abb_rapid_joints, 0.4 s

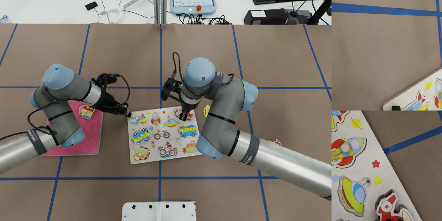R joints 32 -50 82 -82 111 -1, 467 -113 29, 0 -1 -100, 92 -38 0, 12. L joints -37 -123 -68 -153 -130 -72, 461 132 19, -9 -52 -85, -14 -84 53, 0. Camera 228 -19 692, 35 -1 -94, -1 -100 1
T_ROB_R: MoveAbsJ [31.7,-49.8,82.2,-82.5,110.9,-1.0], vmax, fine, tool0;
T_ROB_R: g_MoveTo 12.0;
T_ROB_L: MoveAbsJ [-37.0,-122.9,-67.8,-152.9,-130.2,-72.1], vmax, fine, tool0;
T_ROB_L: g_MoveTo 0.2;

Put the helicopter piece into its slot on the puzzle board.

T_ROB_R: MoveAbsJ [31.4,-49.6,82.0,-82.2,110.7,-0.9], vmax, fine, tool0;
T_ROB_R: g_MoveTo 0.0;
T_ROB_L: g_MoveTo 0.0;
